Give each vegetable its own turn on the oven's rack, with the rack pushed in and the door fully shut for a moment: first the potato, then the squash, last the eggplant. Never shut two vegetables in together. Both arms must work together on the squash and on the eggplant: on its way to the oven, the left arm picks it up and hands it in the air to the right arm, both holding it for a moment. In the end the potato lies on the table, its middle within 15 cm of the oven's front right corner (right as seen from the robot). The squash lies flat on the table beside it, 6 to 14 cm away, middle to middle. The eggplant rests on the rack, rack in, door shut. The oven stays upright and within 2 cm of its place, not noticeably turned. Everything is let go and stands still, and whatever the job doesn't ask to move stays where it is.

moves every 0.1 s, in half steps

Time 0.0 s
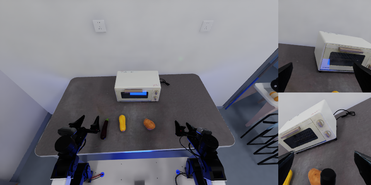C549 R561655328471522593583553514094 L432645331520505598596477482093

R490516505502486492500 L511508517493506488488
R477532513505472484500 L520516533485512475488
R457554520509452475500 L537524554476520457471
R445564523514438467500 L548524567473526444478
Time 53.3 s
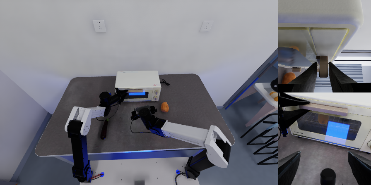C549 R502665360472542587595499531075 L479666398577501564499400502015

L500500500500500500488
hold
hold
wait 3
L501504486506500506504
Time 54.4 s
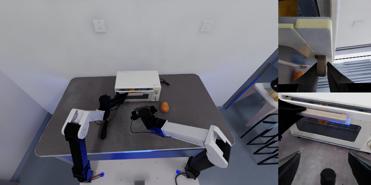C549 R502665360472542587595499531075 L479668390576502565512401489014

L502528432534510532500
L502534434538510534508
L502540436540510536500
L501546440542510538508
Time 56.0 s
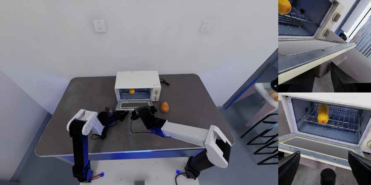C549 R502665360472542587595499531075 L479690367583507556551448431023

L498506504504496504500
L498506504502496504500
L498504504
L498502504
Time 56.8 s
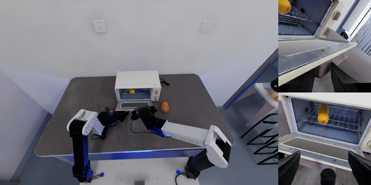C549 R502665360472542587595499531075 L479690367582508556552450431024

R491508523 L496500504
R483516545498498500500 L496500504500496500490
R474522571 L496500504
R467522582 L496500504500498500504
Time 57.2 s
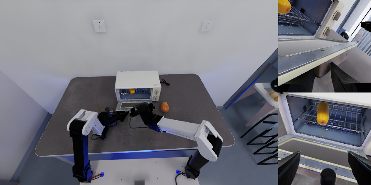C549 R500670370473543586595499530075 L479690367582508556552450431024

R465524586 L496500504
R467524584 L496500504500498500490
R467522584506498502500 L498500504
R467524584508498502500 L498500504498498500504
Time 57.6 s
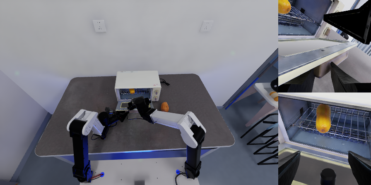C549 R494676386473542586595499530075 L479690367582508556552450431024

R465522584510496505500 L498500504
R467520586512498505500 L498500504500498500490
R467516586512498505500
R467514584510498505500 L498500502500498500504
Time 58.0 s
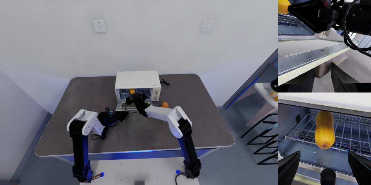C549 R488680402472537589595499531075 L479690367582508556552450431024

R472512574506498502500
R476516563 L498500502500498500490
R479520549498498500500
R484524541494498498500 L498500502500498500504
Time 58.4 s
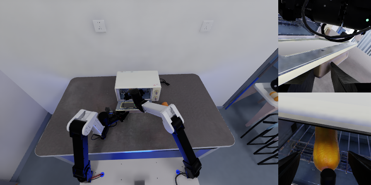C549 R484682414471535589595499531075 L479690367582508556552450431024

R491518523496498498460
R495512510498498498460 L498500502500498500490
R496506502498498500460
R496504502498498500460 L500500502500500500504
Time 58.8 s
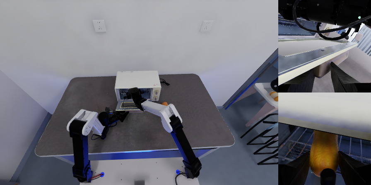C549 R484684416471536589595499531042 L479690367582508557552450431024

R496504502500498500460
R496506502500500500460 L500500502500500500490
R496504500500500502460
R498504500 L498500502500500500504
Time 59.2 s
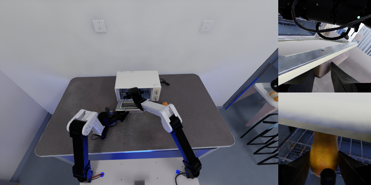C549 R484684416471536589595499531042 L479690367582508557552450431024

R498504498
L500500502500500498490
hold
R498488502502500500490
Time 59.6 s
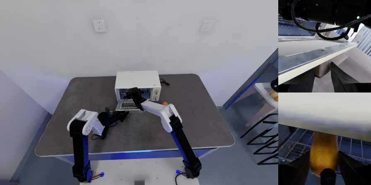C549 R484684416471536589595499531042 L479690367582507557552450431024

R498472504506500500490 L500500502498500500504
R498474504
R500478502 L500502502498500500490
R500480502
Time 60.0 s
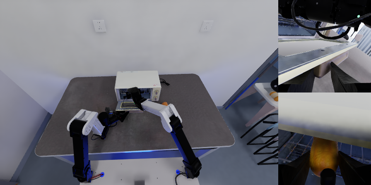C549 R483683416471536589595499532042 L479690367582507557552450431024

R500480502 L500500502498500500504
R500482502
R500480502 L500502502498500500490
R500484502
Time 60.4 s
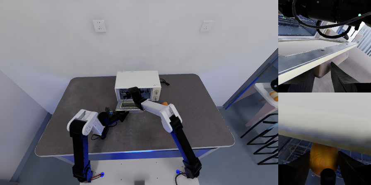C549 R483682417470535589595499532042 L479690367582507557552450431024

R500488502 L500502502498500500504
R500496500
L500502502498500500490
hold
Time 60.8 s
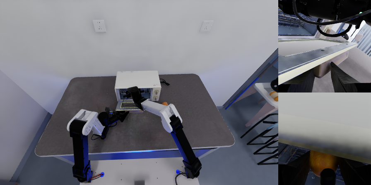C549 R483681417471534589595499532042 L479690367582507557552450431024

L500502502498500500504
hold
L500502502498500500490
R510500473
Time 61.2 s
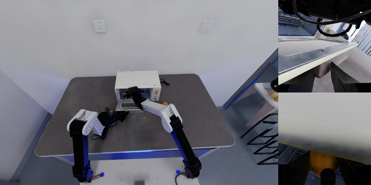C549 R484681416471534589595499531042 L479690367582507557552450431024

R517498445 L500502502498500500504
R523490419498500500490
R525486407494500500490 L500502502498500500490
R532480404490500499490
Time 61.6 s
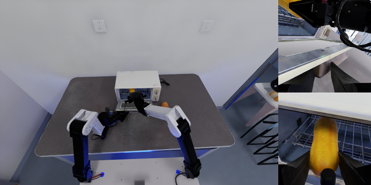C549 R488678400471537588595498532042 L479690367582507557552450431024

R534476404488500499490 L500502502498500500504
R533476406488502497490
R534476404490502497490 L500502502498500500490
R542476398492502498490
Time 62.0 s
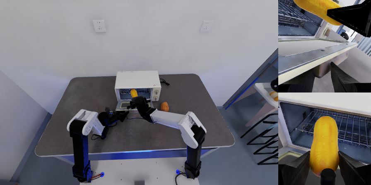C549 R495672382471541586595499532042 L479690367582507557552450431024

R550470393 L500502502498500500504
R580468406498500500490 L498494504492498496490
R607470420500498500490 L500488506488498491492
R626472433500496500490 L499476512479496485490
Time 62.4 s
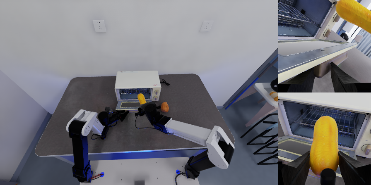C549 R511664365470540586595500533042 L479689368582507557552447433024

R626474437500494500490 L499468514473496478490
R627482443500492498490 L497468518469496476490
R629490447500492498490 L499474516467496476490
R632510464498490498490 L499484510471498480490
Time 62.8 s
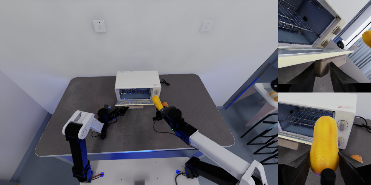C549 R537658355468537587594500534042 L479681372580504560547433442022

R633524480498488498490 L500494506475500485490
R620554503498486498490 L500504498482504491523
R607568522500484500490 L500510492486504495523
R590578545504484502490 L484510471492508498516
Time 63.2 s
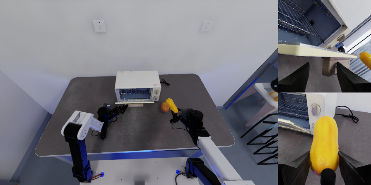C549 R562670358466540585593502536042 L476681375576506565547426452043

R579578561508484502490 L473502448496516498500
R574580566510486501490 L462496432498520500500
R574580568510488501490 L467492418498524502500
R554578563510490501490 L472490398491524514508
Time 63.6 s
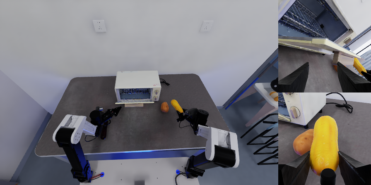C549 R577688370461539583591504541042 L462681369570511570553426458045

R537576554512490499490 L473492384485524523508
R512572537508492498490 L466498368474520537517
R499566524506496500490 L460508355463516544513
R491546514 L460518365457510550516
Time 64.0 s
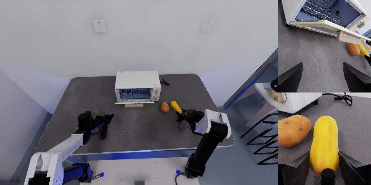C549 R580703377458536583590502544042 L449680350559540570574439473064

R496532506 L461528384453506549510
R498512502502498500535 L465526414455504547505
R498504498500498500535 L470524436457504546500
R498502498500498502530 L482520459464504540500
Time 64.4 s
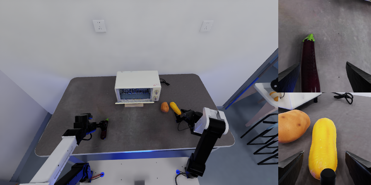C549 R580705377458535584590501544070 L435686337527578556595470496071

R496502496498500502510 L489518475468502532500
R496502496 L505512488479502519500
R496504496 L514506495486504507500
R498506496 L530498498492508492500
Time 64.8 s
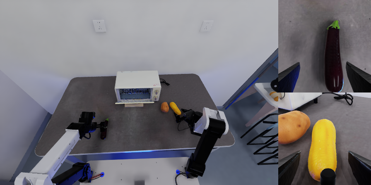C549 R580705378458535584590501544075 L428690335503590544600495504071

R498506496 L540494500499510482500
R498504496 L546492501501510476500
L546492501501510474500
L546492501501512474500
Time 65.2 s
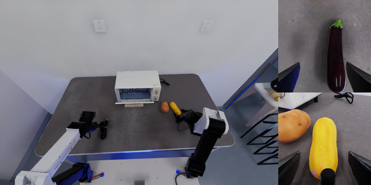C549 R580705377458536584590502544075 L428690335501590543600497504071

L546492501501512474500
L542494500501510476500
L534494500501508480500
L528496500501508486500
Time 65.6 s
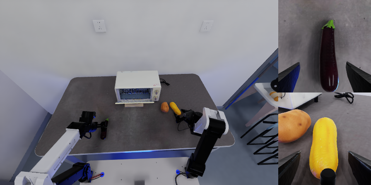C549 R580705377458536584590502544075 L431689335509590544599490502071

L520498499501506490500
L512498501500504494500
L506500500
hold
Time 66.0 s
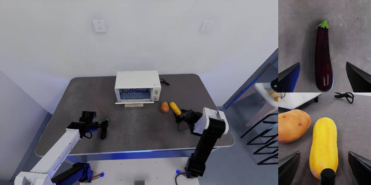C549 R580705377458536584590502544075 L433689335512589544599486500071

hold
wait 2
L504522508
L509544517
L511562523500498500500
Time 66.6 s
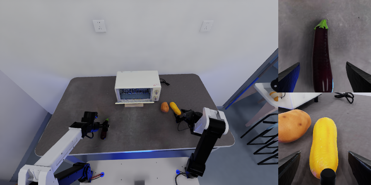C549 R580705377458536584590502544075 L435694337513589543599486499071

L510562527
L508554529
L504548526
L503542522
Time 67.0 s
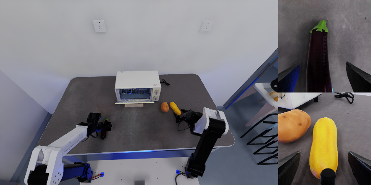C549 R580705377458536584590502544075 L437704342514589543599485500071

L501538518
L499522510
L498510504
L498504498
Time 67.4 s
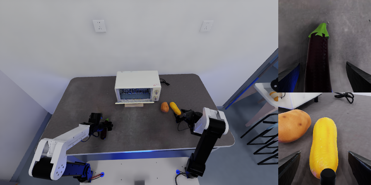C549 R580705377458536584590502544075 L437708344514589544599485500071

L498506496
L496504496
L496504496
L498504496
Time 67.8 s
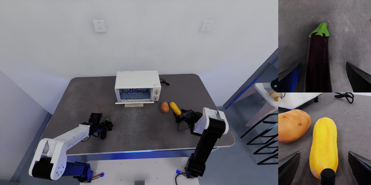C549 R580705377458536584590502544075 L437708344513589544599485500071

L498504498
hold
hold
hold
hold
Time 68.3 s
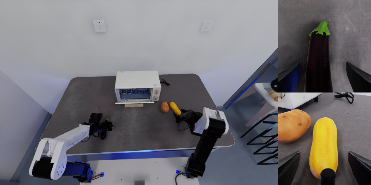C549 R580705377458536584590502544075 L437708344513589544599486500071

R511486479 L496500500500500500460
R521472457 L492500500500500500460
R508448432502494498500 L492502500500500500460
R489434417502490498500 L492500500500502500461
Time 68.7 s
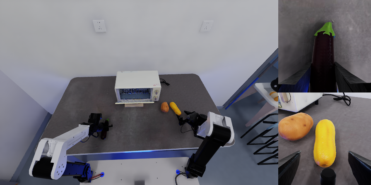C549 R582698368458535584590502544075 L435708344512589544599486501035

R434434426500482500500 L496500500500502500465
R395444444498480500500 L498500500500502500466
R374450455496478500500 L502476496500502498466
R380450457494482498500 L502450496
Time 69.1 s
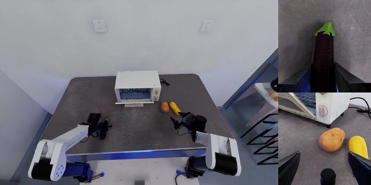C549 R562686357446534577582500557075 L434706343512589544599486501034

R382450457494484498500 L514414501500494498490
R382452457494484500500 L526396503500486500490
R384450459494484500500 L555396511498468500490
R384440463496484498500 L573408518496454500490
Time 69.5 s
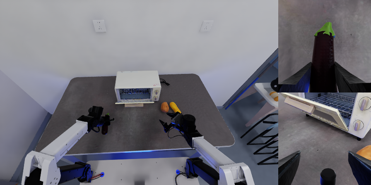C549 R539676348436537567573501569075 L443687346507588546598486511034

R384438465498486498500 L589422525496440498490
R384440463498486498500 L593432527498432500490
R394442468500488500500 L598446530498426500490
R402444470500488500500 L600456532500422500490
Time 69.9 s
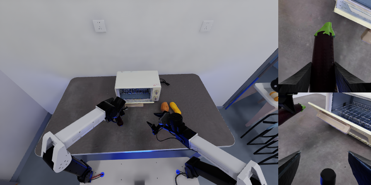C549 R516666340428539558563501578075 L464675353491589545587486547034

R427456480500492500500 L591468527500426502490
R449466487502496500500 L579476523500434504490
R476478497 L551486515500448504490
R492484502 L534492508500462504490
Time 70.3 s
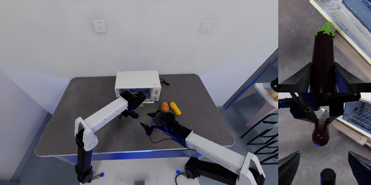C549 R508663337426540555560501580075 L480671358477589539565484574034

R500486506 L508494500498478506490
R498486504 L496496496500490506490
R498486504 L488498495500496506490
R498486504 L492498500
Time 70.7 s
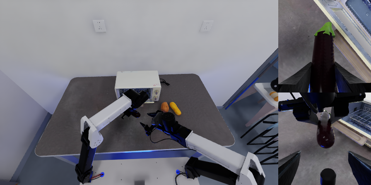C549 R508662338427540555560501580075 L482671358474589537560485578034

R500488504 L492498500
R500492502 L492498500
R500496502 L494500498
L498500500
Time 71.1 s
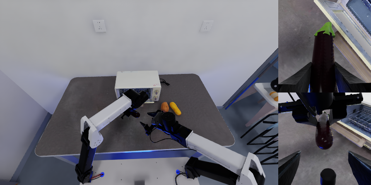C549 R508661338427539556561500580075 L481671358472589537560486578034

hold
hold
hold
hold
R483506511
